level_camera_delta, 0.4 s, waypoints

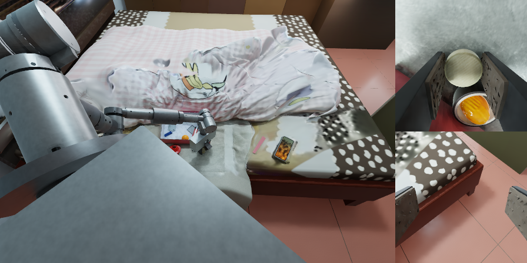R 778 642 187, 50 68 54, 73 0 -68, 78. L 27 899 553, -1 100 0, -71 -1 -71, 30. Base. Head 42 53. Camera 914, 0 80 60, 100 0 0

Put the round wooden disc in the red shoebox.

R500500500500500500500 L504430501502503499494 B500500500 E500500
